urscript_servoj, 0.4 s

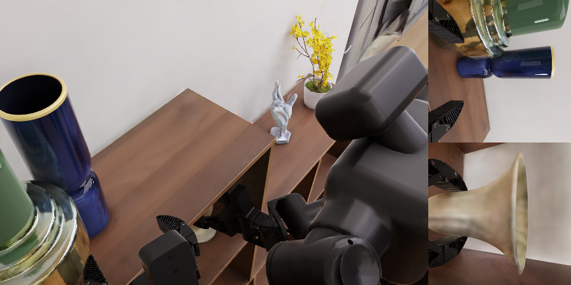R joints -1 -13 58 -95 -16 0 -53, 419 34 134, 97 6 -25, 7 -100 0, 74. L joints 49 24 113 -159 108 59 -13, 265 350 538, 94 -22 -27, -23 -97 -2, 105. Camera -37 497 1077, 44 -52 -73, -77 -64 0
servoj([-0.0217, -0.2257, 1.0050, -1.6640, -0.2765, 0.0062, -0.9299]) # right
rq_move(74) # right
servoj([0.8554, 0.4125, 1.9752, -2.7792, 1.8870, 1.0374, -0.2270]) # left
rq_move(0) # left

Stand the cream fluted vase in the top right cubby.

servoj([-0.0233, -0.2292, 1.0130, -1.6663, -0.2779, 0.0145, -0.9304]) # right
rq_move(175) # right
